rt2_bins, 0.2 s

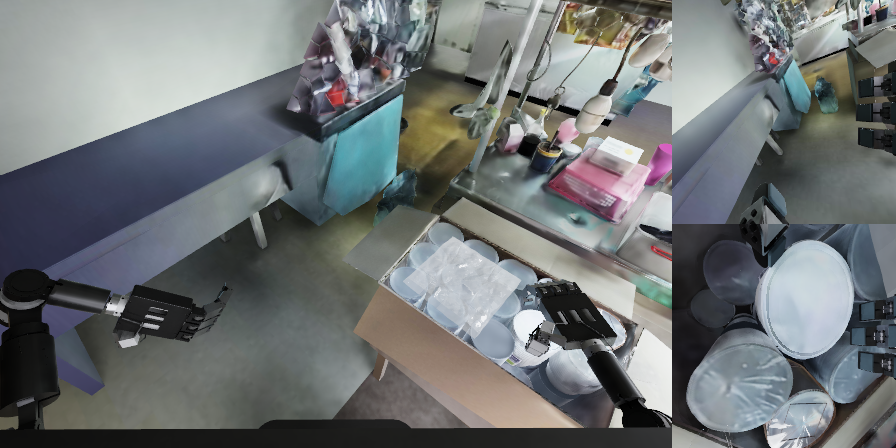R 414 -539 62, -13 -14 -98, -77 63 1, 114, tips -111 -40 145, -161 -173 130, -128 -186 132, -107 -211 121. L 476 409 147, 90 29 -34, 30 -95 -2, 114, tips -111 41 144, -161 175 129, -136 196 130, -109 215 121. Base. Camera 39 0 878, 69 0 -72, 0 -100 0

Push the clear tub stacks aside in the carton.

0 131 128 137 127 126 127 0 128 128 128 128 128 128 126 126 127 128 128 128 128 128 128 128 128 128 0 128 128 128 128 128 128 128 128 128 128 128 128 128 128 128
